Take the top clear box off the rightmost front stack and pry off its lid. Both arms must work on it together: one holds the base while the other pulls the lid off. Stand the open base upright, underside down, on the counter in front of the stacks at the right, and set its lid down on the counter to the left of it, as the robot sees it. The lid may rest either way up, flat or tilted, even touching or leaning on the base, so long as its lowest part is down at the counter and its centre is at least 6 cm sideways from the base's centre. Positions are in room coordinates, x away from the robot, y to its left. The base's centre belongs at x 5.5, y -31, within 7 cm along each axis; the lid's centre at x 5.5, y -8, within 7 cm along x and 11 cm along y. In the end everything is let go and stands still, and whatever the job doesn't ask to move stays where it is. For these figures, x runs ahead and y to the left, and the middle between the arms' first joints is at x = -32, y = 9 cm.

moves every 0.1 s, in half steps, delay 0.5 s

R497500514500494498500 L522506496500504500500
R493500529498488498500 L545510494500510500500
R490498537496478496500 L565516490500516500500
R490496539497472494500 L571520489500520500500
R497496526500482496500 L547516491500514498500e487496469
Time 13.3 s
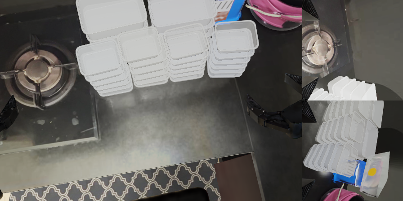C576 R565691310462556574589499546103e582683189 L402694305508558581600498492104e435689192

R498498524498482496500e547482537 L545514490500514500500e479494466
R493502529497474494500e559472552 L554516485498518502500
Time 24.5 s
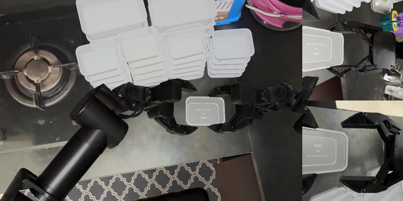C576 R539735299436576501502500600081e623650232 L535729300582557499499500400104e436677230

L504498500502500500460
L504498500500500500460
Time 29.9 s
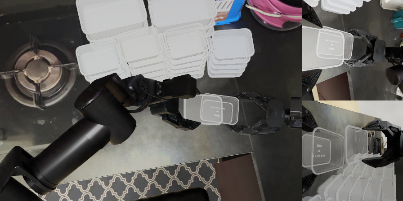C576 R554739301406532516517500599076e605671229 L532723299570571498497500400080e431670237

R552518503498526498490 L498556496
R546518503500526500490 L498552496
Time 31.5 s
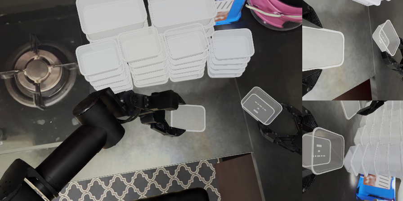C576 R587752304433535565570500572076e607673212 L525753299570571498498499400080e435674235

R500506502 L498508500e495494506
R500506500 L492506499
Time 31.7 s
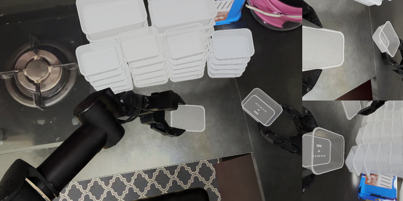C576 R588753304433535565570501571076e606674213 L525754299570571498498499400080e436674235

R498506498 L494504499
R498506498 L494504499
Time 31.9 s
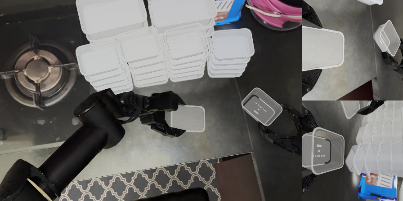C576 R588754304433535566570500571076e604675215 L526755299571571498498500400080e437674235

R498506498 L494506499
R498506496 L496504500
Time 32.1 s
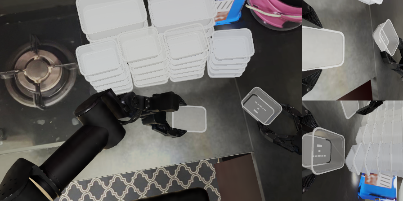C576 R588754305433534566570500571076e603676216 L527756299571570498498499400081e437673235

R498506496 L496504500
R498506496 L496504500
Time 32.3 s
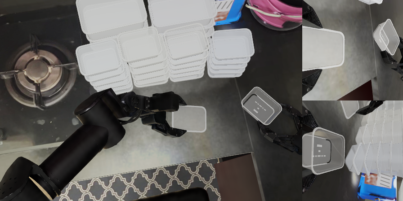C576 R588754305433534566570500572076e603676217 L526756299571570498497500400081e437673236

R498506496 L496504500
R498506496 L496504500
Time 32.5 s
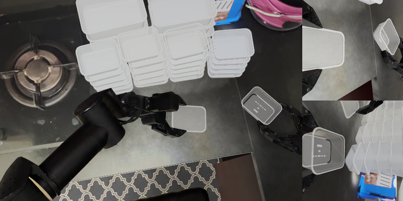C576 R588754305433534566570500571076e603676217 L526756299571570498497500400081e437673236

R498506496 L498502500
R498506496
R498506496
R498506496
R498506498
R498506498
R498506496
R498506496498500500528 L498502500500500500523
R498506498498500500528 L498502500500500500523
R503502492498500500525 L494498499500498500521
R507494489500500500512 L496486502500500498510
R516478485 L492464501
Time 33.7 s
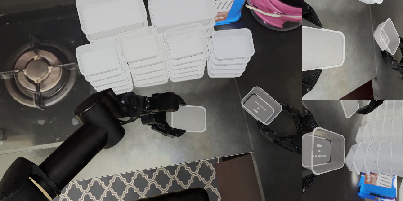C576 R588754305433534566570500571076e603676217 L526756299571571498497500400081e437673236

R522466484 L483450504
R524446478 L475430510
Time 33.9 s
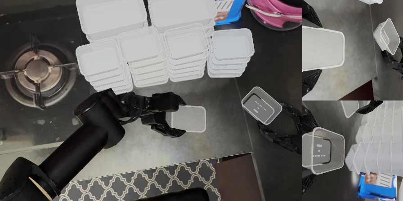C576 R588754305433535566570500571084e603676217 L526756299571571498497500400087e437673236

R522432478 L471418507
R516426478 L473412509
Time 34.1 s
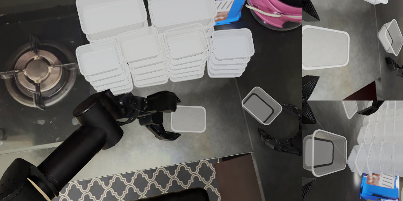C576 R588755303433536565570501571103e604675215 L523757299570572498498499400104e435673235

R512426479 L477416508
R508446485 L487434507
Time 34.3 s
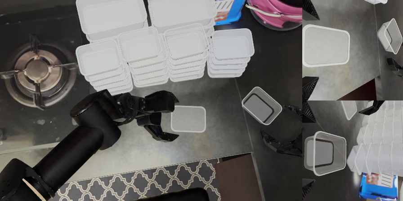C576 R590753302433535566570501571103e606673212 L522755298570572498498499400104e433673235

R503466488 L495452506
R500482496 L502472502
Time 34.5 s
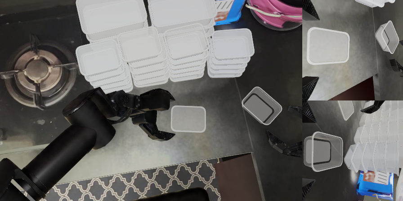C576 R592747300434535566571500571103e612669207 L518749298570572498498498400104e427672234

R500490502e499500492 L506482505
R498494504e497506494 L510486503
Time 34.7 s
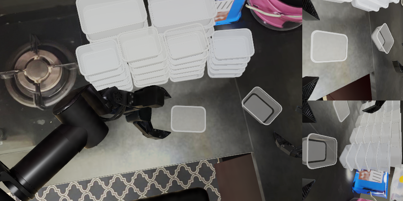C576 R594740299434535566571500571103e618662203 L515742299570572498498498400104e422670233

R497492506 L512486503
R497492506 L510486503
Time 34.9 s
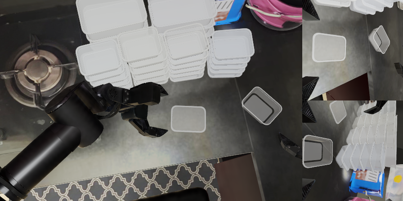C576 R595735297433535566570500571103e622656201 L513737299570572498498499400104e419669233

R499492506 L510486503
R500494504 L510488501
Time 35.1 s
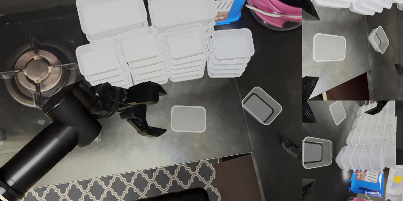C576 R595735296433536565570500571103e623655200 L512736299570572498498499400104e418668233

L508492501
L504496500
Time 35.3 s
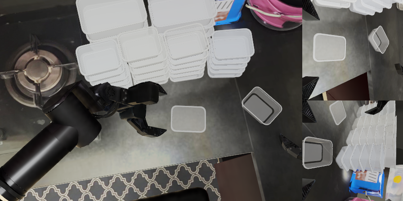C576 R595735296433536565570501571103e622655199 L512736299570572498498499400104e418668233

hold
hold
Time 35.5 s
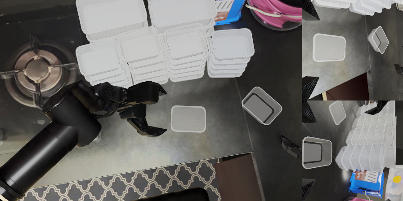C576 R595734297433535566570500571103e622655199 L512735299570571498498499400104e418668233

hold
hold
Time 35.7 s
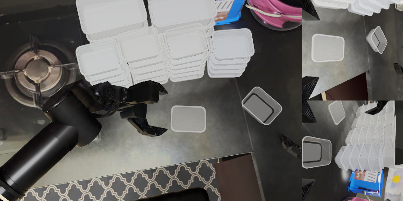C576 R595734297433535566570500571103e622655200 L513734299570571498498500400104e418668233

hold
hold
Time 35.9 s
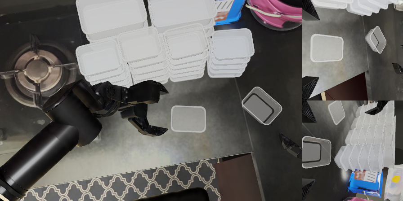C576 R595734297433535566570500571103e622655200 L513734299571571498498500400104e418668233

hold
hold
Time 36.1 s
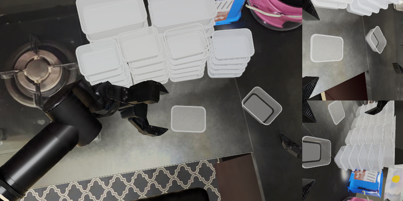C576 R595734297433535566570500571103e622655200 L513734299571571498498500400104e418668233

hold
hold
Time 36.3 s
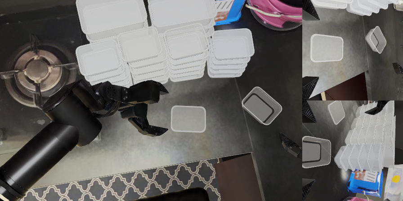C576 R595734297433535566570500571103e622655200 L513734299571571498498500400104e418668233

hold
hold
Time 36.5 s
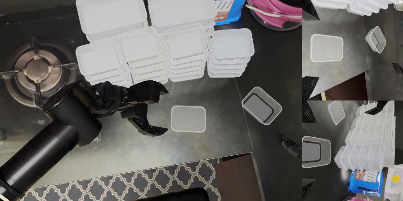C576 R595734297433535566570500571103e622655200 L513734299571571498498500400104e418668233

hold
hold
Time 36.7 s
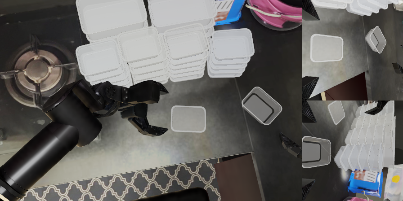C576 R595734297433535566570500571103e622655200 L513734299571571498498500400104e418668233

done
